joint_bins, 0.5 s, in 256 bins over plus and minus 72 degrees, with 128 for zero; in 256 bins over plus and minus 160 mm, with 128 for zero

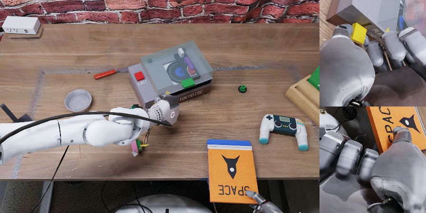R joints -109 -9 30 -133 75 -58 -17, 255 -251 16, 63 76 -13, 16 4 99, 38, tips -62 -141 235, -60 -189 235, -28 -144 134, -8 -148 132, 10 -153 129. L joints -6 46 98 -111 91 -5 -23, 552 24 55, 77 34 -54, 41 -91 1, 24, tips -66 149 218, -66 183 219, -32 146 134, -10 144 129, 6 152 117. Camera 40 13 880, 53 1 -85, 1 -100 0

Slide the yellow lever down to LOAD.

128 128 128 128 128 128 128 0 134 118 125 133 143 124 128 128 128 128 128 128 128 128 128 128 128 128 128 128 128 128 134 124 119 130 124 137 129 128 128 128 128 128 128 128 128 128
